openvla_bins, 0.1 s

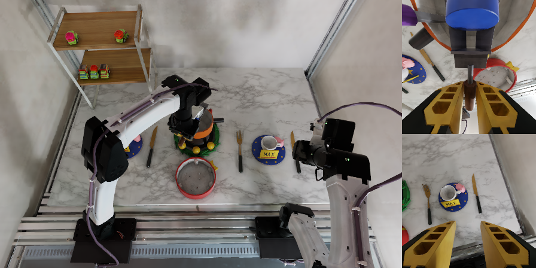R 338 56 725, 11 -4 99, 97 20 -10, 37. L -57 7 805, -1 50 86, 91 37 -20, 16. Camera 850, 1 -50 -86

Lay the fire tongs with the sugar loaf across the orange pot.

128 128 128 128 128 128 105 128 128 129 128 128 128 26
